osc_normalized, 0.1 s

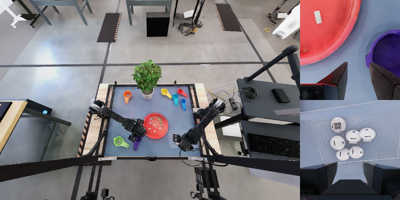R -236 -249 89, -10 7 -99, -12 -99 -6, 43. L -158 117 82, -3 -18 -98, -91 41 -5, 26. Camera -301 19 1035, 43 0 -90, 0 -100 0

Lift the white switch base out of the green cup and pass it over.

[0.008, 0.012, 0.023, 0.019, 0.014, -0.028, -0.10, -0.002, 0.016, 0.005, 0.012, -0.004, -0.004, 0.35]
